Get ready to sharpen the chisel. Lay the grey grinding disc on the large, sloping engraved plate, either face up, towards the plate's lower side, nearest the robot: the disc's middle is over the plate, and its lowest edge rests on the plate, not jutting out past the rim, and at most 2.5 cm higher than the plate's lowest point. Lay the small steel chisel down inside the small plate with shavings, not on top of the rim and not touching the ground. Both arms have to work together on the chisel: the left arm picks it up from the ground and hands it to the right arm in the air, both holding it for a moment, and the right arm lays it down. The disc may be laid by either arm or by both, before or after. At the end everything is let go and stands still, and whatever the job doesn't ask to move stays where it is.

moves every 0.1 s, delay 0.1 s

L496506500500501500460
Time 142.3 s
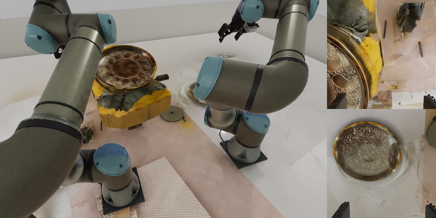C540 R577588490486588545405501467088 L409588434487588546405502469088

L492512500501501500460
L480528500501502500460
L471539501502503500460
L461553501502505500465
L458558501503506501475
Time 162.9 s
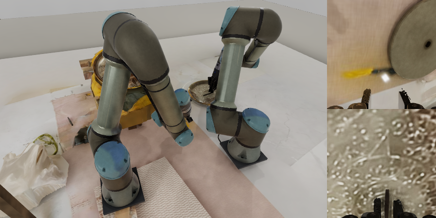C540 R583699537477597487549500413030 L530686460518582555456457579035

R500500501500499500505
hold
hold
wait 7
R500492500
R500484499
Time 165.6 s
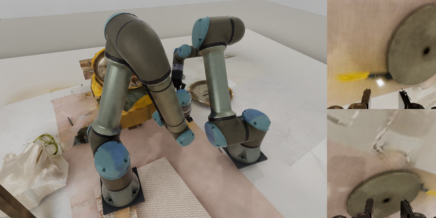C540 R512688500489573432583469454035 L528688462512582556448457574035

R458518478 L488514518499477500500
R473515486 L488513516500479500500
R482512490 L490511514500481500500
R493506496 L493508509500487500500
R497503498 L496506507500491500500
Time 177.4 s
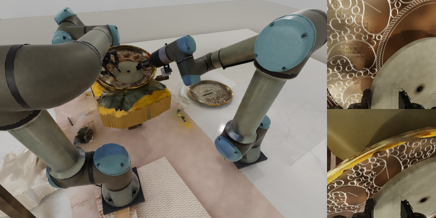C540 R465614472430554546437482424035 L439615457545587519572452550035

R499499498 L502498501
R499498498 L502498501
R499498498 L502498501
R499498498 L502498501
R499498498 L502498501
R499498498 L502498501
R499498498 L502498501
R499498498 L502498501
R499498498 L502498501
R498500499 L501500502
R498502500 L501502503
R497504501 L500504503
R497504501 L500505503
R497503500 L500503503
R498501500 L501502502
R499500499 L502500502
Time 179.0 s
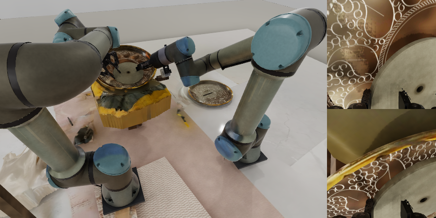C540 R465616473430554546437482424035 L439617458545587518572452550035

R499500499 L502500501
R500500499 L500500500
R502500500 L498500499
R503500501 L496500498
R505499503 L495500497
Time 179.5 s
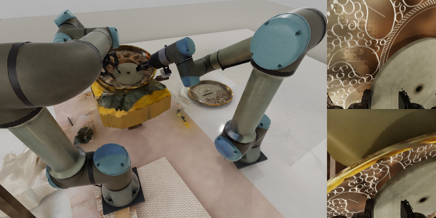C540 R465617473429554545438482424035 L438617458546587519572451549035

R505492501500500501540 L496494495499500500540
R506484499500500501540 L498487493499500500540
R509467504500500500540 L493468494500500500540
R511453512501501500539 L487456496501500500540
R512449517501501500526 L483452499501500500528
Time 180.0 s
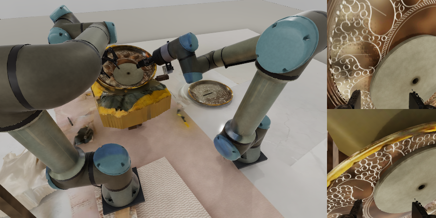C540 R468607475429554545438482424073 L435608455546587518572452549071

R510455516501500500514 L484458500500500500517
R507469512 L488471501500500500505
R505478508 L492480501
R502490503 L497492500
R501494502 L499496500
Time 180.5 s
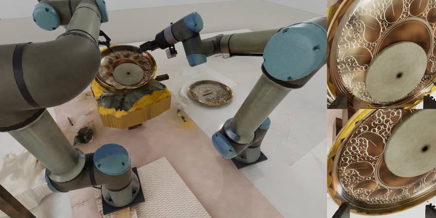C540 R471594480429554545438482424087 L430595456546587519572451549087

R500498500
R500498500
hold
hold
hold
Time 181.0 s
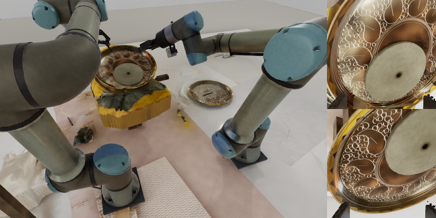C540 R471594480429554545438482424087 L430595455546587519572451549087

hold
hold
hold
hold
hold
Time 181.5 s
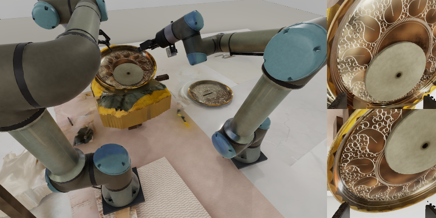C540 R471594480429554546438482424087 L430595455546587519572451549087

hold
hold
hold
hold
hold
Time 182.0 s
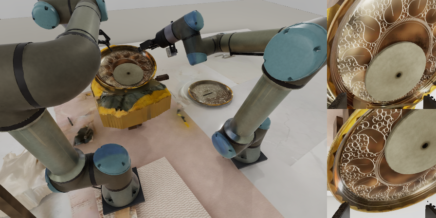C540 R471594480429554546438482424087 L430595455546587519572451549087

done
